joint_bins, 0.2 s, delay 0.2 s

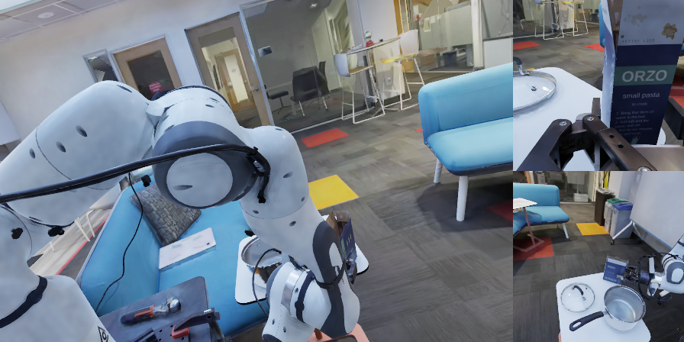R joints -15 68 17 -116 134 106 -14, 582 208 68, 76 64 -11, 64 -77 0, 60. Camera 312 -456 624, 16 93 -32, 92 -25 -28

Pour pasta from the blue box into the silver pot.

128 128 128 128 128 129 128 171
